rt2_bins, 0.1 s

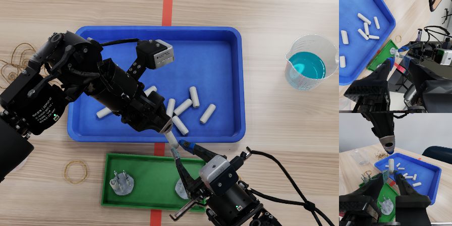R 255 -40 128, 70 70 -12, 70 -71 0, 11. L 281 -13 167, -18 -60 -78, -57 -58 58, 21. Camera 53 -39 900, 32 2 -95, 7 -100 0

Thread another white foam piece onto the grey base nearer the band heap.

0 128 128 128 128 128 128 235 127 127 127 127 129 128 197
